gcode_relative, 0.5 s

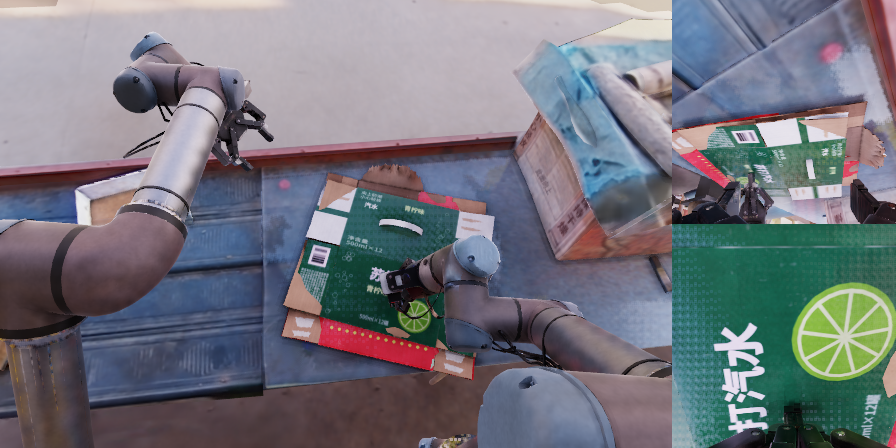R 400 -129 34, 15 39 -91, -93 36 0, 0. L 688 141 207, -39 -64 -66, 85 -52 0, 88. Camera 60 25 995, 48 -4 -87, -8 -100 0

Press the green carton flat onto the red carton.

T1 G91 G1 X0.1 Y0.1 Z-0.6 A0.0 B0.0 C0.0 S0.4
